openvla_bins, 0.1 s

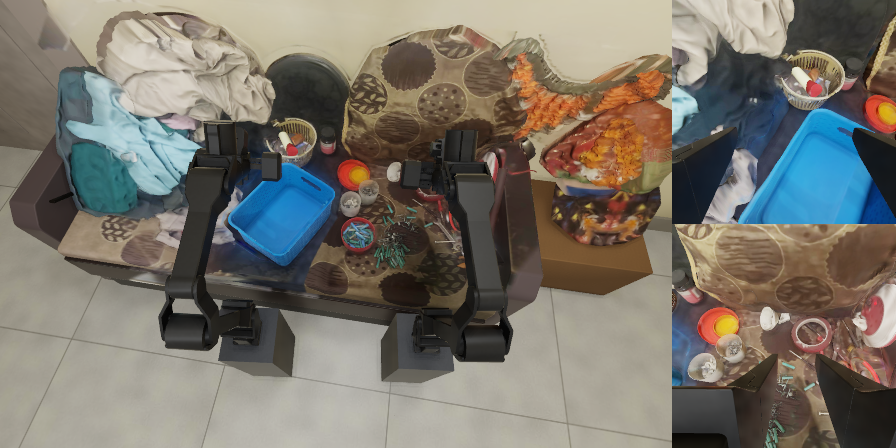R 237 -118 848, 4 -26 97, 100 9 -2, 28. L -212 -155 858, 4 -35 93, 100 6 -2, 86. Camera 966, -1 -47 -88

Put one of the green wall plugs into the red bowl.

119 142 136 117 128 132 51 128 128 128 128 128 128 255
